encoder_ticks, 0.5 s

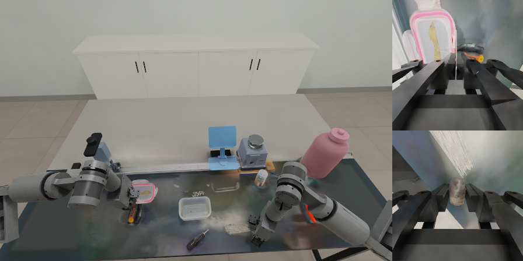R joints 116 -79 -122 -105 30 112 -1, 321 -231 20, 1 0 -100, 87 -49 1, 28. L joints 55 74 -27 -114 -31 104 -3, 426 256 78, 17 1 -99, -98 -5 -17, 2. Torso joints 50. Base. Camera 107 1 818, 70 0 -72, -1 -100 0
3365,1146,662,857,2389,3323,2034,28,2679,2885,1742,746,1698,3232,2010,2,50,0,0,2048

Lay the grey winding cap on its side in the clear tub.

3408,1131,710,781,2423,3453,2058,23,2679,2885,1742,746,1698,3232,2010,0,50,0,0,2048
